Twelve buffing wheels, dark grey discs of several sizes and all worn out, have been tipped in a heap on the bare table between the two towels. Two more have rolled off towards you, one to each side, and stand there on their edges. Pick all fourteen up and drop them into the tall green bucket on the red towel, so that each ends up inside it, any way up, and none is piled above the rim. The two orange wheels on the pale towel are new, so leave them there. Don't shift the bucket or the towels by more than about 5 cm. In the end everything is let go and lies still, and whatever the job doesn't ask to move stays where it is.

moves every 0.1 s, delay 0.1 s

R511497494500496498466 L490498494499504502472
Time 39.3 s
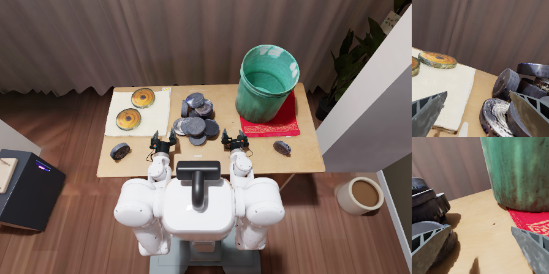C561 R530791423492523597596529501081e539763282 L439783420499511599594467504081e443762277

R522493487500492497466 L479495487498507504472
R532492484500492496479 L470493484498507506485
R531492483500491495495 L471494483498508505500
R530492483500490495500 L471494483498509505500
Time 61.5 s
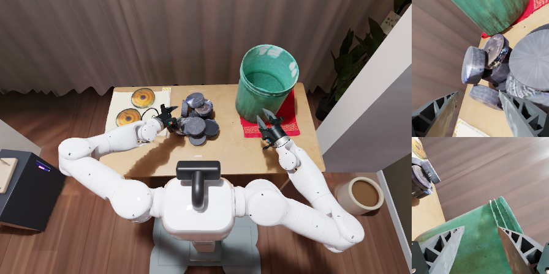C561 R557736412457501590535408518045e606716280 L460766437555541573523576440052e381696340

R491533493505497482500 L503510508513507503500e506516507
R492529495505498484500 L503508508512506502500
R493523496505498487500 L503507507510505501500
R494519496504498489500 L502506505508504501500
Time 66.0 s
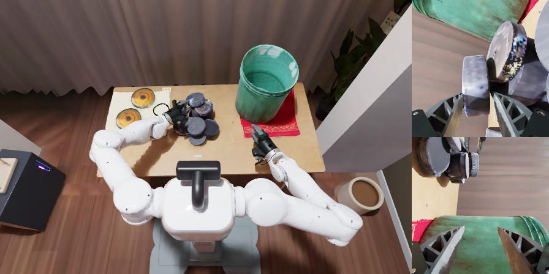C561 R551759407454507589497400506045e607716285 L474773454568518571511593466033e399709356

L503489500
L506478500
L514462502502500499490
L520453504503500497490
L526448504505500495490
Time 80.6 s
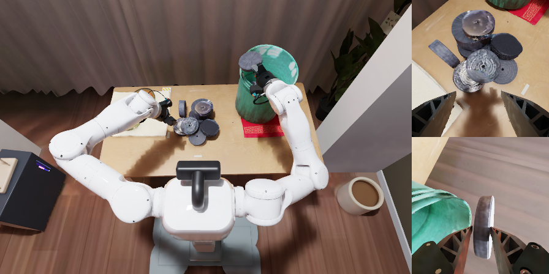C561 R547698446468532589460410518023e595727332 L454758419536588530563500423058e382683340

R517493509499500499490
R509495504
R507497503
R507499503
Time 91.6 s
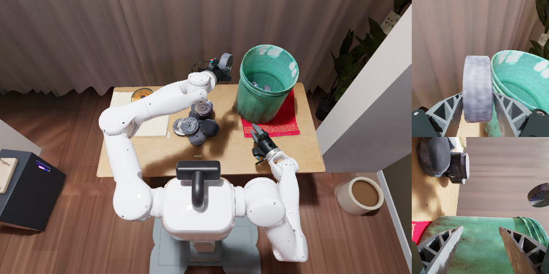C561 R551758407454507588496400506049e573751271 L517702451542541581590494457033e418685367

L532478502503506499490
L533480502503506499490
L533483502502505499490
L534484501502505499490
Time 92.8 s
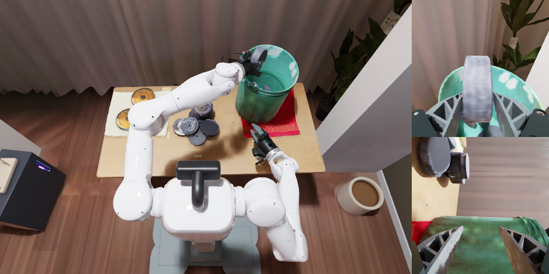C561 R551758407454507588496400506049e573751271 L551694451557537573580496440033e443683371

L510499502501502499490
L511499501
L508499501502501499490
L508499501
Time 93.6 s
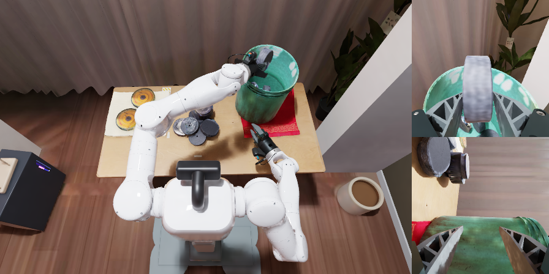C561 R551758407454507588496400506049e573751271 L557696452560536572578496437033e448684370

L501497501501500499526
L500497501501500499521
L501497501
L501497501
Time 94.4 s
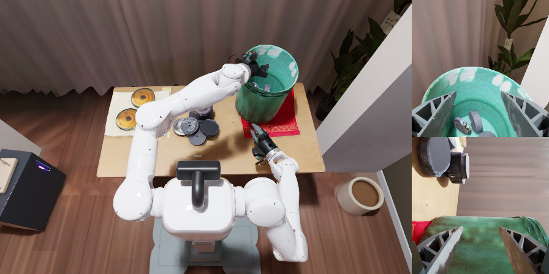C561 R551758407454507588496400506049e573751271 L558695452561535572577496437058e449684370

hold
hold
hold
hold
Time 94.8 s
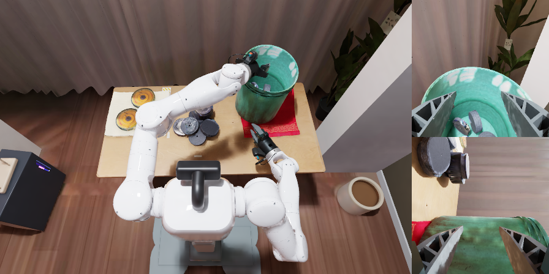C561 R551758407454507588496400506049e573751271 L558695452561534572577496437058e447685370

R495503499499500501507 L488507496499500501500
R491506499497501501507 L476514493499500502500
R487508499496501501500 L470518492497501503500
R486507499496500501500 L471519491496502504500
R486507500496500501500 L471518491496502505500
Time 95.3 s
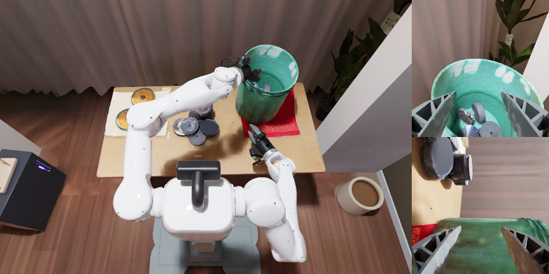C561 R548761407455511589497401511055e572751271 L549700449561538570577496436058e439686371

R486506500496500501500 L471519491496501505500
R485506500496500501500 L471519491496501505500e474510497
R486506501496500501500 L471519491495502505500e475511497
R486506501496500502500 L471518491495501504500
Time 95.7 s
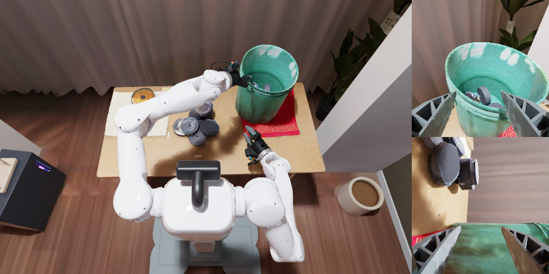C561 R543765407455517588498402518055e570752271 L538707445559546566575498434058e428688370

R486505501496500502500 L470517491496501504500
R486505501496500501500 L471518490496502504500
R486505501496500501500 L470519491496501505500
R486506500496500501500 L470519491496501505500
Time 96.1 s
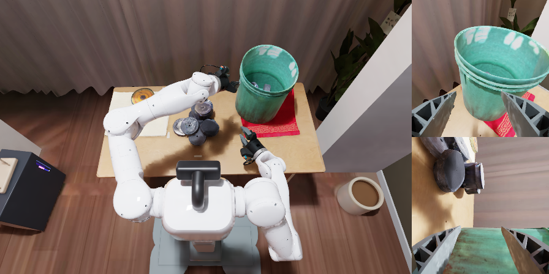C561 R538768407456522587499403524055e569753272 L526714442558553562574498432058e418690368

R486506500497501501500 L471518491496502505500
R486506501497501501500 L471519491495501505500
R485506501496500502500 L471519490495501504500
R486505501496500501500 L471519490496502504500
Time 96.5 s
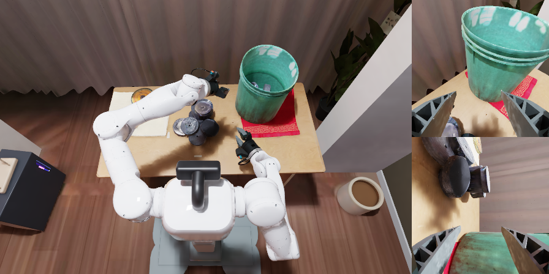C561 R533772407457527586501405530055e567755273 L515721438555561557572499431058e410691364

R486505500496500501500 L469519491496501505500
R486505500496500501500 L470519491496501505500
R486506500496500501500 L471518490496501505500
R486505500496500501500 L470519490496501505500
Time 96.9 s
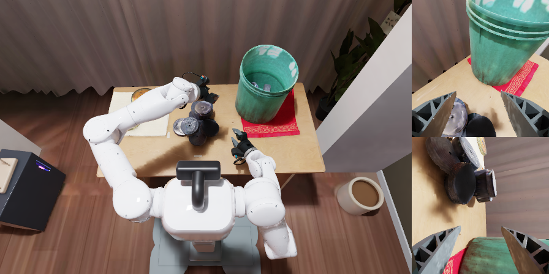C561 R528775407457532584502407536055e565756274 L503728434553567552571500429058e402691360

R486505500496500501500 L471518491496502505500e483491487
R486505500497500501500 L470519491495501505500e484489487
R486506500497500501500 L469516492496501505500
R486507500496501501500 L469517491496501505500
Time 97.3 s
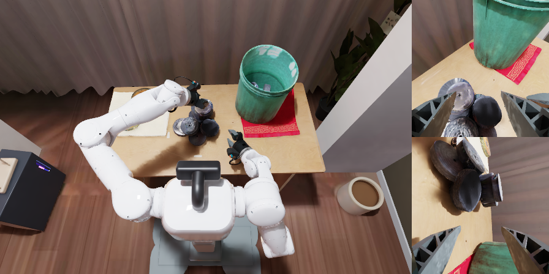C561 R523778407457536583503409541055e563758276 L491736430549574547569500427058e395689355

R486507500496501501500 L470517491496501505500
R485506500496500501500 L471517490496501505500
R486507500495500501500 L470517491496501504500e488489487
R487506500496500501500 L470517491496501504500e489487487
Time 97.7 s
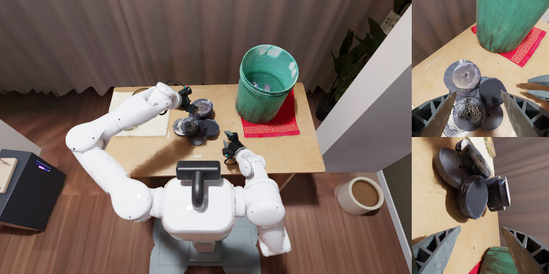C561 R517781407457542580505413548055e560759278 L479744426545580540567499425058e389689350

R487506500496500501500 L468515492497501506500
R487507501496500501500 L470516490496501505500
R486507502496501501500 L471517490496501504500
R487507502496501501500 L473516492496501504500
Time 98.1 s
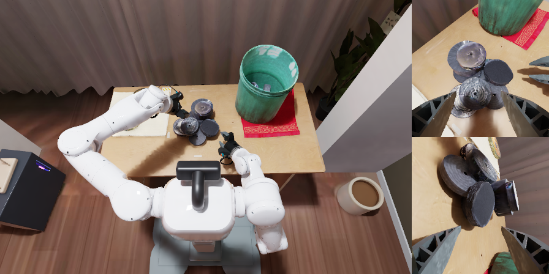C561 R513784407457546578506415553055e558760280 L468749423541584536565500424058e386686346

R489505502497500501500 L477513493496501504500e496489492
R492503503 L480510495497500503500e497487494
R495502502 L487504498
R496502501 L490504499
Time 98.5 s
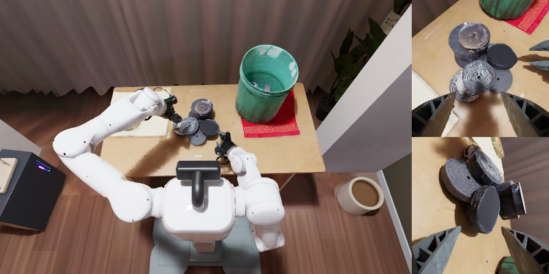C561 R509786408458548577507417556055e556762282 L460755420538587531564499423058e384684343

R497501502 L490505498500500501500
R497501503 L490506496e499491496
R498501503 L493504496e500489497
R498501502 L492503497
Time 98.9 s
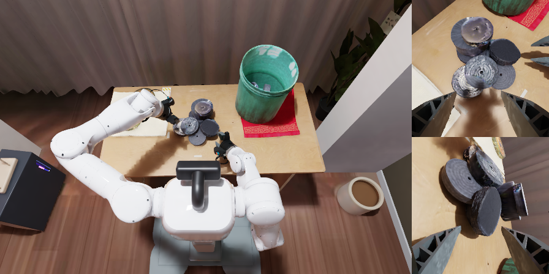C561 R508787409457549576507418556055e555762283 L456757419537588531564500423058e383683341

R497500502 L494503498499501501500
R497500502 L493503498
R498500502 L493502499
L495502499
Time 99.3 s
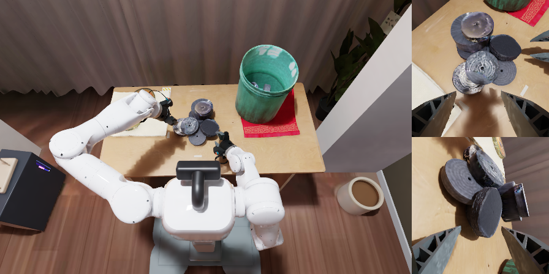C561 R507788409457549576507418556055e555762283 L454758419536588530564500423058e382681340

L498501499e501493500
Le502493500
hold
hold
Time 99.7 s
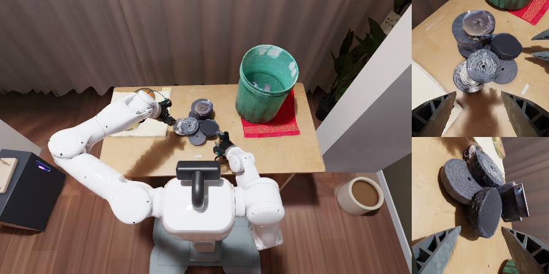C561 R507788409457548576507417556055e554762284 L453758418536588530564500423058e382680340

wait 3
R495504507499501500500
R490507513499502500500
R491504509
R493504509500501500500
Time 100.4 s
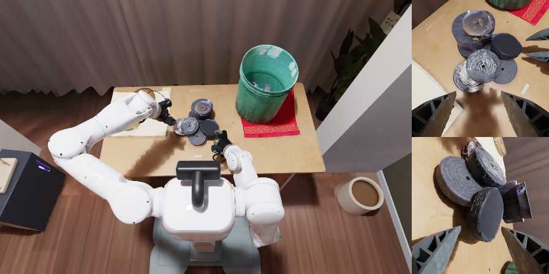C561 R505789412459549577508418557055e553763287 L453758418536588530564500423058e382680340

R494506511
R493505510
R496503507
R497503506
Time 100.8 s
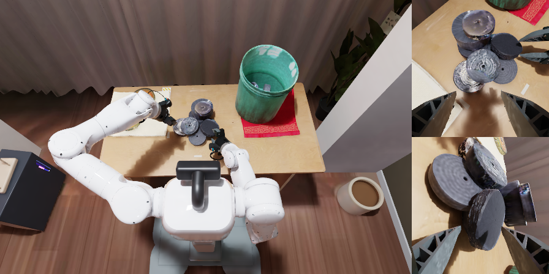C561 R503792416460549577508418557055e551764290 L453758418536588530564500423058e382680340

R497503506
R497503506
R497503505
R497503504
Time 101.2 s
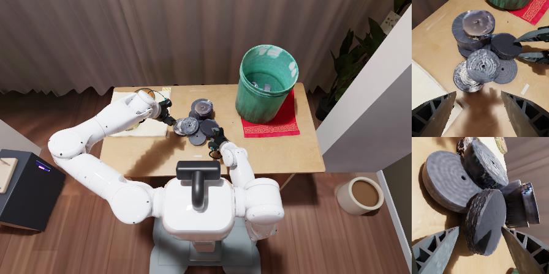C561 R502793419460549577508418556055e549765293 L453758418536588530564500423058e382680340

R498502503500501500460
R498501503500501500460
R498501502500500500460
R499503500500499499471
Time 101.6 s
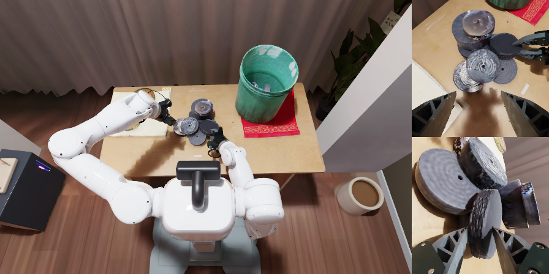C561 R501793420460548578509417556029e549765294 L453758418536588530564500423058e382680340

R500504498499499499472
R500504498499500500472
R500504498
R500504498
R500504498
R500504498
R500503498
R500503498
R500503498
R500503498
R500503498
R503492494
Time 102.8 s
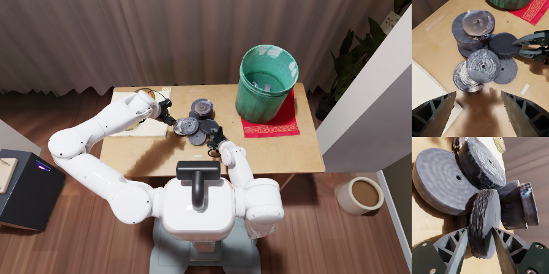C561 R501793420460548578509417555028e549765293 L453758418536588530564500423058e382680340

R506481491
R513467488502499500490
R518455486506498502475
R519446491508497503479
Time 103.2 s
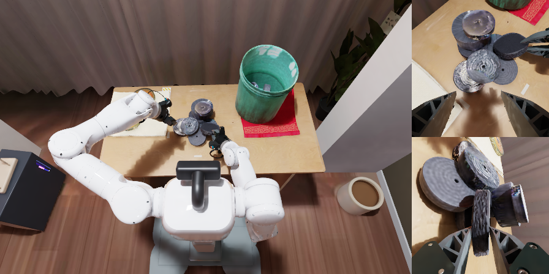C561 R504785415459548577508418556021e552764291 L453758418536588530564500423058e382680340

R519441496510497503479
R517437503512496504479
R515438506511495505490
R515436512511496505490
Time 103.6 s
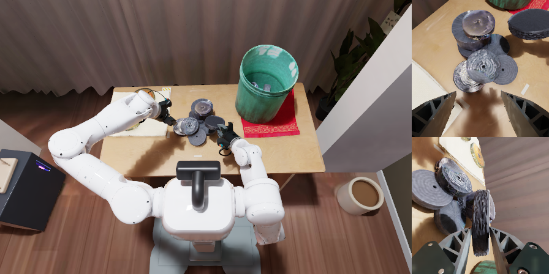C561 R510765413451537579511413548021e558762289 L453758418536588530564500423058e382680340

R514435515511497504490
R513436517510497503490
R513436519509498503490
R515436521508500503490
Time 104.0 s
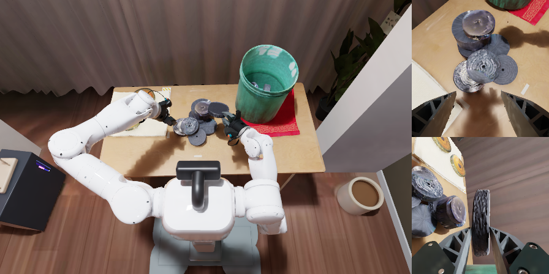C561 R515740419444525579514409539021e563761301 L453758418536588530564500423058e382680340

R516437522506501502490
R517438523504503501490
R518438525504504500490
R520440526502505499490
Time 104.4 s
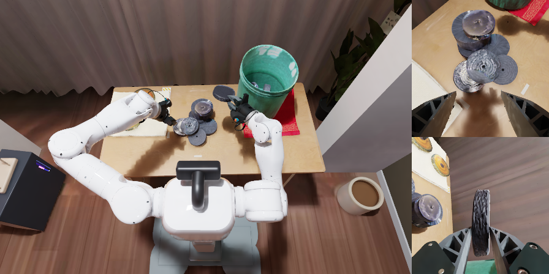C561 R521722427446523581517409537021e566758316 L453758418536588530564500423058e382680340

R524442527501507498490
R526446527501507497490
R528453527499507497490
R528463523499507498490
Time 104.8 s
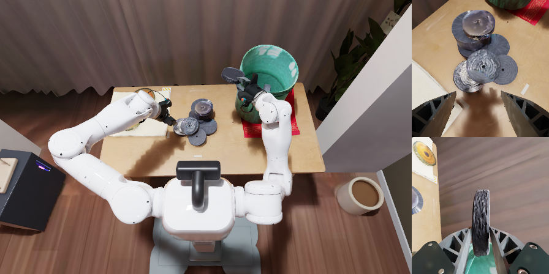C561 R532704439455529584518410541021e572747335 L453758418536588530564500423058e382680340

R527470519500506498490e522471518
R527480517500505498490e524474510
R531484516500506497490
R519488509501504498490
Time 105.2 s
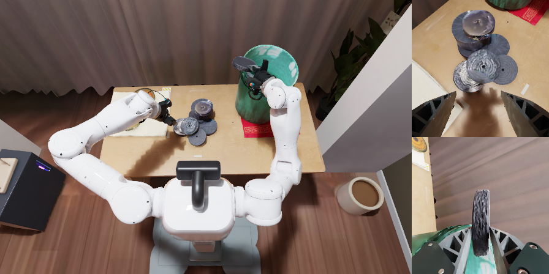C561 R542698446461533586519411542021e578738342 L453758418536588530564500423058e382680340

R516491506501503499490
R518495507e513489498
R520495508501502499490e515488497
R513494504501502498490
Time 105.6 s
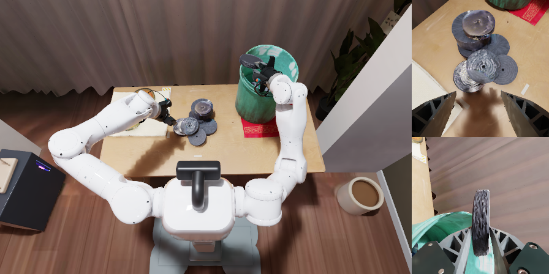C561 R549698449465535587519412543021e581735342 L453758418536588530564500423058e382680340

R508494502502501499490
R508495502502501500490
R510496503
R508495502e508495496
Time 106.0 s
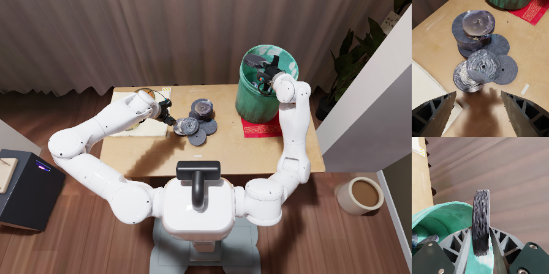C561 R554699451467536587519412544021e584733341 L453758418536588530564500423058e382680340

R507495502502501500490e509494496
R508496502
R507496501
R506495501502501500490
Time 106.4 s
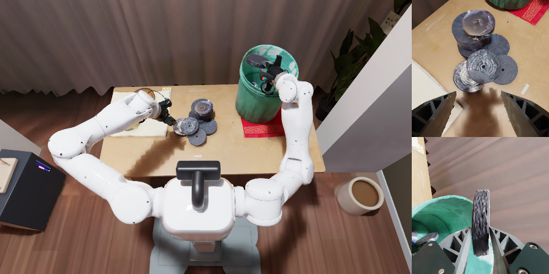C561 R556700451467536587520412544021e586732340 L453758418536588530564500423058e382680340

R503493501502501500530
R501492500502501500530
R501492500502500499524
R500493500502500499506
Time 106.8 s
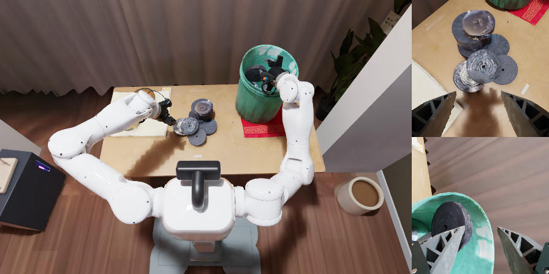C561 R558700452468536588520412543046e586732340 L453758418536588530564500423058e382680340

R499493500
R499494499
R500495499
R500497500
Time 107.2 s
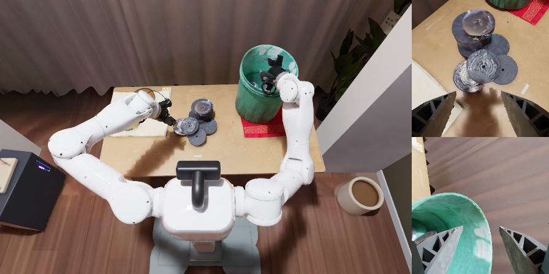C561 R557699452468535588519412543049e586732340 L453758418536588530564500423058e382680340

R500498500
hold
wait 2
R489500493501496498509
R477500487501492496509
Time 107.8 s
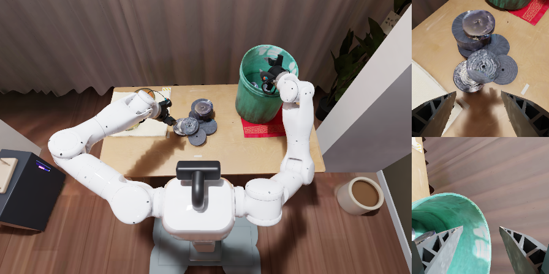C561 R557698451468535588519411542051e586732340 L453758418536588530564500423058e382680340

R471505484501491495505
R470508484501491495500
R470514485500490495500
R471517486500490495500e505502492
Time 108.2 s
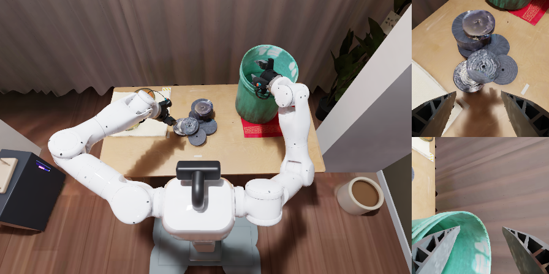C561 R545700445459535584506409541057e587733338 L453758418536588530564500423058e382680340

R471522487500490495500e505503490
R474524489500490494500
R476526490500490494500
R477527491501491495500
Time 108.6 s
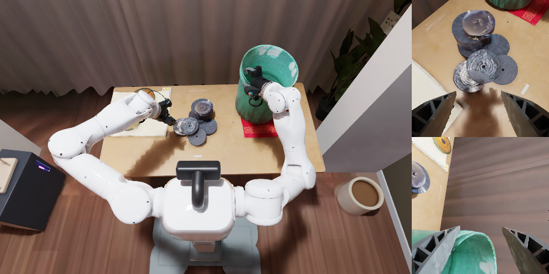C561 R535707441451538579495409540057e587735335 L453758418536588530564500423058e382680340

R478529492500491495500
R478530493500490495500
R480530494500490495500
R481532494500490495500
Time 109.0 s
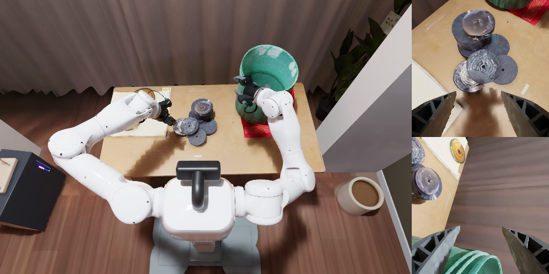C561 R526717438444540572482409537057e587738332 L453758418536588530564500423058e382680340

R481532494500491495500
R482533494500491496500
R482532495500490496500
R483533495500490495500
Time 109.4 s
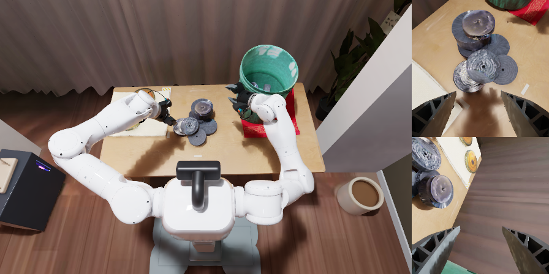C561 R519729436437543565471410532057e586740331 L453758418536588530564500423058e382680340

R483532495500490495500
R483533495500491496500
R483532496500491496500
R483533495500490495500
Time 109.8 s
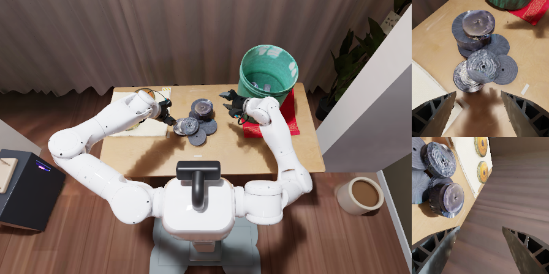C561 R513741434432547557460412526057e584741331 L453758418536588530564500423058e382680340

R483532495501490495500
R483531495501490496500
R483531495500490496500
R483531495500490496500
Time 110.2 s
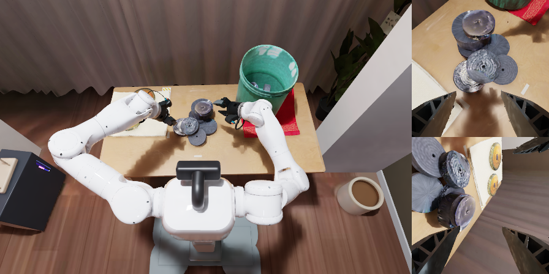C561 R506754432429551547451415518057e582743332 L453758418536588530564500423058e382680340

R482530495501490496500
R482530495501490495500
R481530495500490495500
R481529495500491496500e495496511
